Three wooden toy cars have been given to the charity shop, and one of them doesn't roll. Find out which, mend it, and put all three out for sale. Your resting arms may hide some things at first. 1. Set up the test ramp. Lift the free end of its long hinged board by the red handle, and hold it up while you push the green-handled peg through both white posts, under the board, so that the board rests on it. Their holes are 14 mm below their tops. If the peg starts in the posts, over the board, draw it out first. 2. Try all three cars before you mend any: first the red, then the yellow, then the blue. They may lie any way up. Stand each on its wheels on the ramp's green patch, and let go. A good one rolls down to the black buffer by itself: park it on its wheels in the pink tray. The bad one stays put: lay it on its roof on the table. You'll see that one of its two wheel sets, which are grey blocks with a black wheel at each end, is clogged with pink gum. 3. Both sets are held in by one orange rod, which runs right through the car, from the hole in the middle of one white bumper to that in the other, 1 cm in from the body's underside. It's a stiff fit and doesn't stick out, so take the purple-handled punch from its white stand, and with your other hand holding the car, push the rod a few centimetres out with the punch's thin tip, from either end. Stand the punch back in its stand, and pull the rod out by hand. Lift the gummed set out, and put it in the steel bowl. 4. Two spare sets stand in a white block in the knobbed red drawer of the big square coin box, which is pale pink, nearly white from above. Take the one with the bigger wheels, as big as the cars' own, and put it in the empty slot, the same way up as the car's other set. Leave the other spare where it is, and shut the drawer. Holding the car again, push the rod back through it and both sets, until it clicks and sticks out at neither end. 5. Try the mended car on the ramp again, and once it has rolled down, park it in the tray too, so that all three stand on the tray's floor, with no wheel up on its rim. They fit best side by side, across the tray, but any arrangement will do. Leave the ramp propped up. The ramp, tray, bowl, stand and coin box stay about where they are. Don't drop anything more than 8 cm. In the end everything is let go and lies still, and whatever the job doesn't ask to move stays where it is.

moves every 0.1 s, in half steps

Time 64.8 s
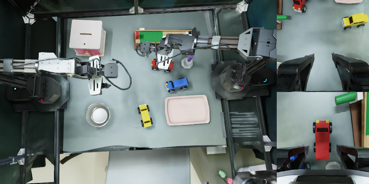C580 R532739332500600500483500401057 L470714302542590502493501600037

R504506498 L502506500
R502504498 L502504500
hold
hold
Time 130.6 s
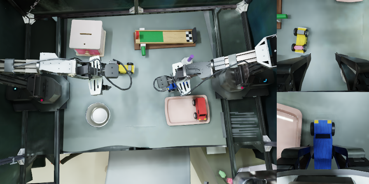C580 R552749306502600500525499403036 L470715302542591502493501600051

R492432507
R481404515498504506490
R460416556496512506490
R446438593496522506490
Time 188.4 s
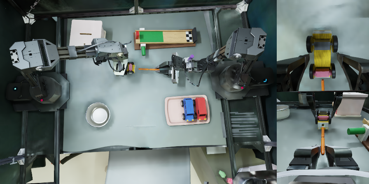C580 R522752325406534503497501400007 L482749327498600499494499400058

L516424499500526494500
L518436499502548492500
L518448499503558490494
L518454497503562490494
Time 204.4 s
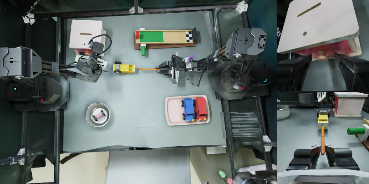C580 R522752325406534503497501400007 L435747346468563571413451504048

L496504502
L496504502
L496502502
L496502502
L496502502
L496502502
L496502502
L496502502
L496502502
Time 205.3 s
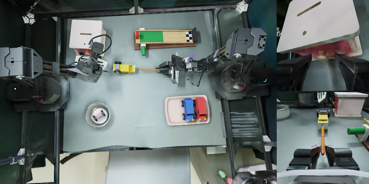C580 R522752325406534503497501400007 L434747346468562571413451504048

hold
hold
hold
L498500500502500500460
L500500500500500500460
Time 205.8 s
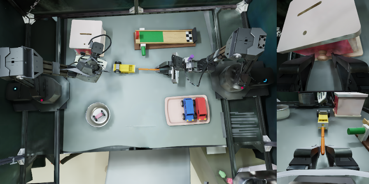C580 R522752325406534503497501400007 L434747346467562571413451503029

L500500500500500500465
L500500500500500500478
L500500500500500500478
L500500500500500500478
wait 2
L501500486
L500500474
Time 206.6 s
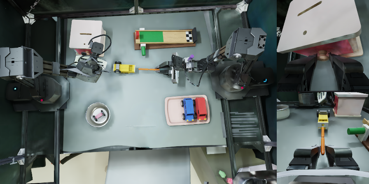C580 R522752325406534503497501400007 L434747345467562571413450503023

L499500458
L497500446
L498498442
L498500442
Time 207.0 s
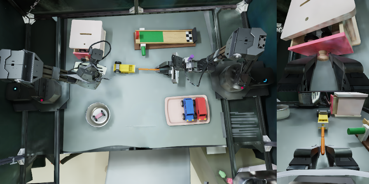C580 R522752325406534503497501400007 L434747338467561572413450502023

L500500442
L500500444
L499500458
L500500464
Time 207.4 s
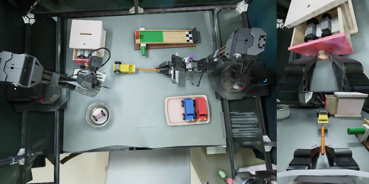C580 R522752325406534503497501400007 L433747330467561572413450503023

L500500468
L500500468
L500500472
L499500478
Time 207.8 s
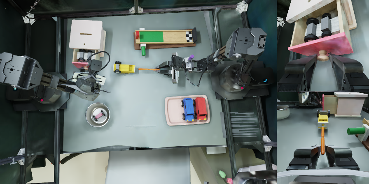C580 R522752325406534503497501400007 L433747326467561572413450503023

L501500480
L501500478
L500500476
L501500480
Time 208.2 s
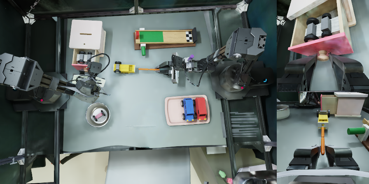C580 R522752325406534503497501400007 L433747323467561572413450503023

L501500486
L501500490
L502500492
L502500492
L502500492
L502500494
L502500494
L502500494
L502500494
L502500492
L502500494
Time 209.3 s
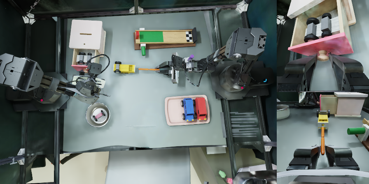C580 R522752325406534503497501400007 L433747322467561572413450503023

L502498496
hold
hold
hold
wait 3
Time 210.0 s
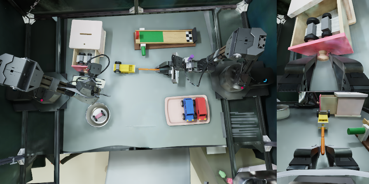C580 R522752325406534503497501400007 L433747322467562571413450503023

hold
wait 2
L500500500500502498524
L500500500500502498524
L500500500500500500519
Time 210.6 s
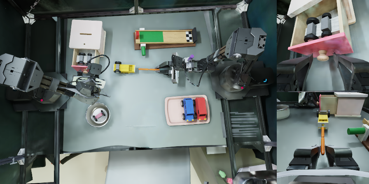C580 R522752325406534503497501400007 L433747322467562571413450503044

hold
hold
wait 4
L501494484498498500500
L502488468496498502500
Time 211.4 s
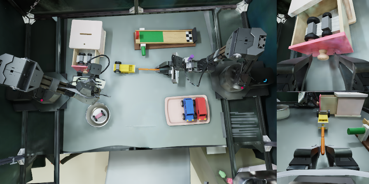C580 R522752325406534503497501400007 L433747321466562571413450502045

L508450460
L515418459496502502500
L510400469490500499500
L503398476484496499500
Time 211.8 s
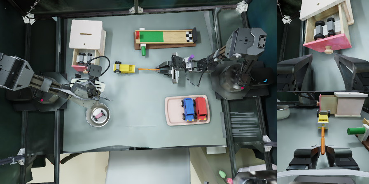C580 R522752325406534503497501400007 L435734315465565568414449504045

L497426490468488492500
L492452499455482485500
L491472513445476477493
L497478518444478472493
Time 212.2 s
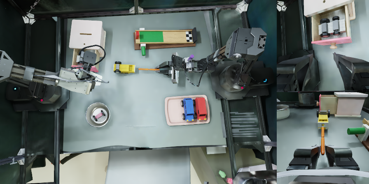C580 R522752325406534503497501400007 L433725315466583544410458509041

L503482522442480466492
L506484526444484464495
L508488539448484459494
L511492549453486453500
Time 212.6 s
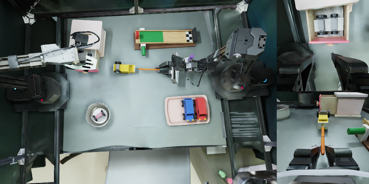C580 R522752325406534503497501400007 L433723320482598510402481511033

L506508568465486454495
L495522582476484460500
L484546571491488479500
L479560555500492494500
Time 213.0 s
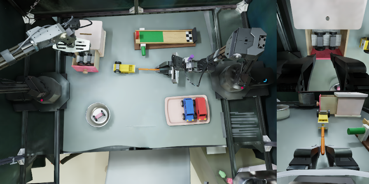C580 R522752325406534503497501400007 L431727333501600498400501504029

L486558525
L491546513502500502500
L496528506
L500516504
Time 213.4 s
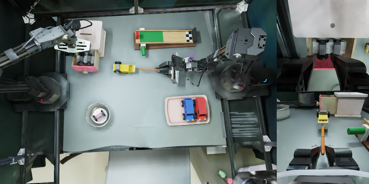C580 R522752325406534503497501400007 L430733335501600499400501504029

L500510502
L500508502
L500506502
L500506502
L500506502
L500506502
L500506502
L500506502
L500504502
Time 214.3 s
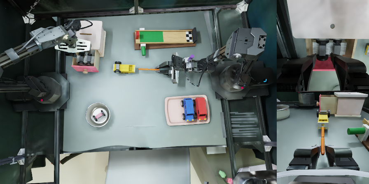C580 R522752325406534503497501400007 L430734336500600499400501504029

L498504500
hold
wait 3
L500506502
L500514500
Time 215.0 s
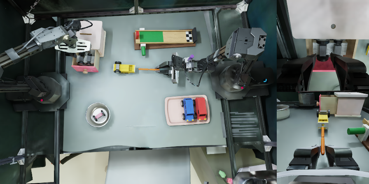C580 R522752325406534503497501400007 L430735336500600499400500504029

L500520500
L502522500
L500516500
L500514500
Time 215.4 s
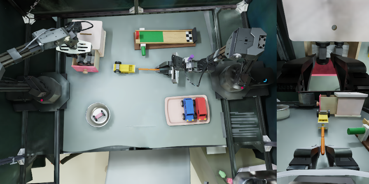C580 R522752325406534503497501400007 L430738336500600499400500504029

L500514500
L500516500
L500518498
L500518498
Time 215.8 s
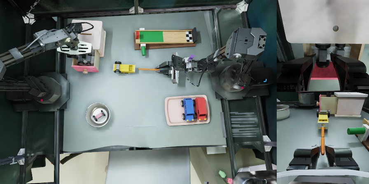C580 R522752325406534503497501400007 L430741336500600499400500504029

L500512500
L500506500
hold
hold
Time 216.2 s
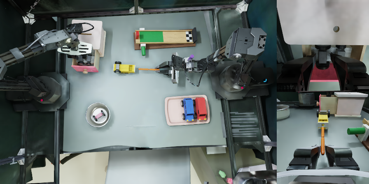C580 R522752325406534503497501400007 L430742336500600499400500504029

hold
hold
L500500500500500500471
L500500500500498500471
L502500500500500500484
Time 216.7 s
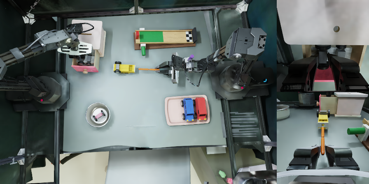C580 R522752325406534503497501400007 L429742336500600499400500504016

L500500500500500500485
L500500500500500500485
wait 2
L502494502
L506486502
L506478504
L506472504
L506468504
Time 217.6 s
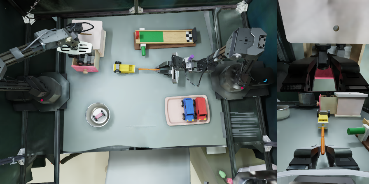C580 R522752325406534503497501400007 L429740336499600498400499504016

L508464504
L508428504502498496490
L508394504
L536390498502496496490
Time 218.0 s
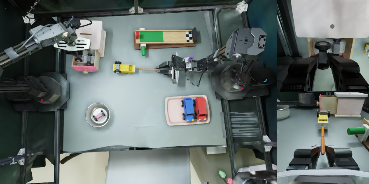C580 R522752325406534503497501400007 L430729336499600498400499503016

L565404492502494496490
L607442483
L634474476
L650496473
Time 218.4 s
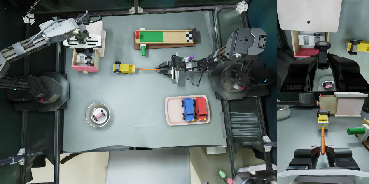C580 R522752325406534503497501400007 L447720334499600498400499500016

L652506473
L650518473
L650526473
L644534473500504496490
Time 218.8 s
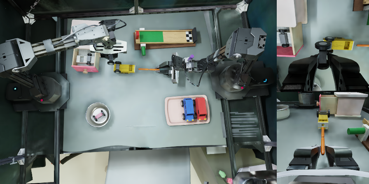C580 R522752325406534503497501400007 L472726330498600498400498501016

L642540473
L608546479
L577550483
L543546489
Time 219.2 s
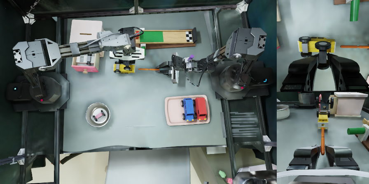C580 R522752325406534503497501400007 L488737327498600498400498502016

L524538494
L512524493
L507520490
L505506490
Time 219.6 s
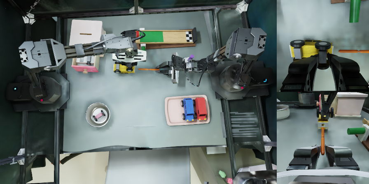C580 R522752325406534503497501400007 L490743328499600498400499502016

L505498490
L505490490
L505490490
L505490490
L505490490
L505490490
L505490490
L505490490
L505490490
L505490490
L505490490
L504490492
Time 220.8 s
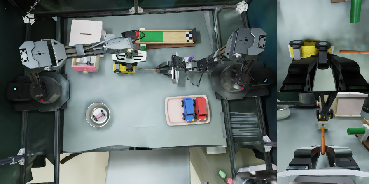C580 R522752325406534503497501400007 L490744327499600498400499502016

L504492494
L504490494
L504490494
L504490494
L502492496
L502492498
L500492500
L500492500
L500492500
L500492500
L502490500
L500492500
L502492500
L502490500
L500492500
L502492500
L502490500
L502492500
L502492500
L500492500
L502492500
L502490500
L500492500
L502492500
L502490500
L500492500
L502494500498502498490
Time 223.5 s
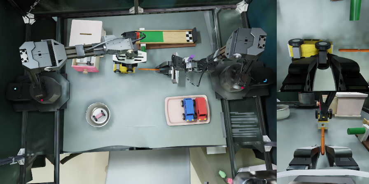C580 R522752325406534503497501400007 L490744327499600498400499502016

L502496500494502498490
L502500500494502498490
L500502504494502500490
L500506506
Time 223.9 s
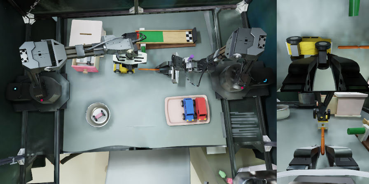C580 R522752325406534503497501400007 L491744325500600495400500504016

L501508510
L501510510
L501512510
L501514510
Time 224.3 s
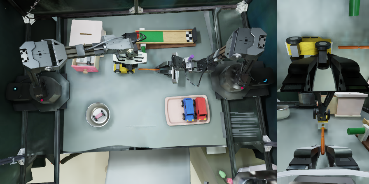C580 R522752325406534503497501400007 L491744325500600494400501504016

L499518510
L497520510
L497524510
L493530510
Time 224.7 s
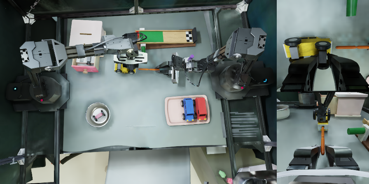C580 R522752325406534503497501400007 L492744325503600494400503503016

L491532509
L500500500500500500490
L500500500
L496504502
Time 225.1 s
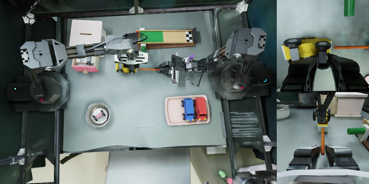C580 R522752325406534503497501400007 L493745325504600494400504503016

L496506504
L496506504
L496502504
L496498504
L496496504
L498492504
L500492504
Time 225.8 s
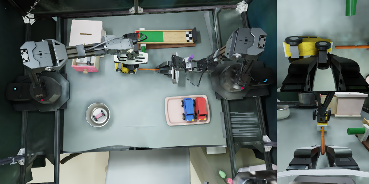C580 R522752325406534503497501400007 L492744325502600494400503503016

L502494504
L504494504
L504494504
L504494504
L504494506
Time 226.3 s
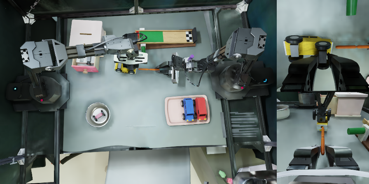C580 R522752325406534503497501400007 L492744325502600494400502503016

L504494506
L504496504
L502496504
L504496504
L504496504
L502496504
L502496504
L504496504
L504496504
L504496504
L502496504
L502496504
L502496502
L502496502
L502496502
L502496504
L502496502
L502496502
L502498502
L502496502
L502498502
L502498502
L502498502
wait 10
L498492504
L498484506502502500490
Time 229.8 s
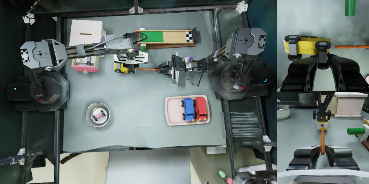C580 R522752325406534503497501400007 L492743325502600494400503503016

L493474512500506504490
L489470515499510508490
L489488511500506506490
L494512508
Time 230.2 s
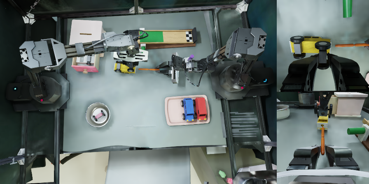C580 R522752325406534503497501400007 L492739326500600494400501507016

L496524502
L494528502
L490528499
L490524499498500506490
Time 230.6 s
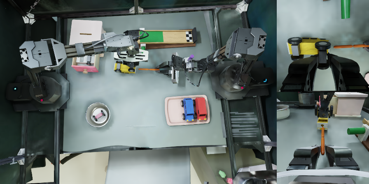C580 R522752325406534503497501400007 L493740327502600495400503507016

L488522499498500506490
L488522499498500508490
L488520499498500506490
L488520499498502506490
L490520499498500506490
L490518499498500506490
L490518499498500506490
L490520499498500506490
L490520499498500506490
L490520501498500506490
L490520501498500508490
L490520501498500506490
L490518499498500506490
L490518499498500506490
L490518499498500506490
L490518499498500506490
L490518499498500506490
L490518499498500506490
L490518499498500506490
L490518499498500506490
L490518499498500506490
L490518499498500506490
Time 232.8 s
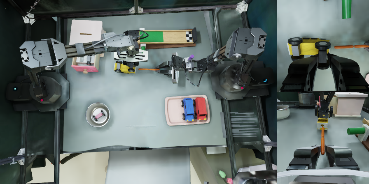C580 R522752325406534503497501400007 L492741327501600494400502507016

L492516501
L494512502
L496506500
L496506500
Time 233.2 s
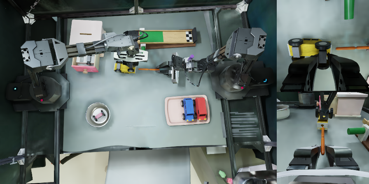C580 R522752325406534503497501400007 L492743327500600494400501507016

L498506498
L496506498
L498504498
L498504498
L498504498
L498504498
L498504498
L498504498
L498504498
L498504498
L498504498
L498504498
L498504498
L498506496502504502490
L498508496504506502490
L498512494504506502490
L501514492
L501514490
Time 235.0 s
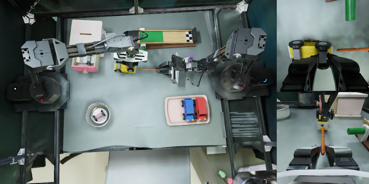C580 R522752325406534503497501400007 L491744328500600496400500508016

L503514490
L501516490
L501518490
L499524490
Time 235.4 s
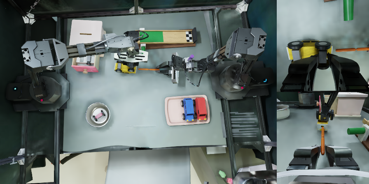C580 R522752325406534503497501400007 L492744328501600496400502508016

L497528490
L495530492
L500500500500500500490
L500500500
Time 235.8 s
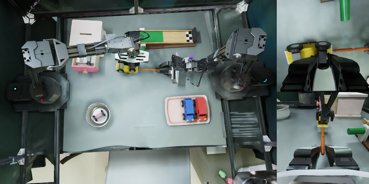C580 R522752325406534503497501400007 L493744328503600497400503509016

L498504498
L498504498
hold
L498504498
L500498500
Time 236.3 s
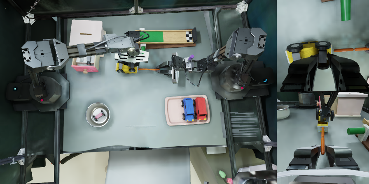C580 R522752325406534503497501400007 L493744328502600496400503509016

L500494500
L502494498
L504496498
L504498498
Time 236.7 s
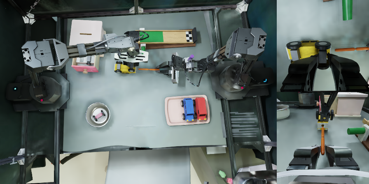C580 R522752325406534503497501400007 L492744327501600496400502509016

L506498498
L504498500
L504496500
L504496500
L504498500
L504498498
L504498500
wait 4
L496490496
L495482492498498500490
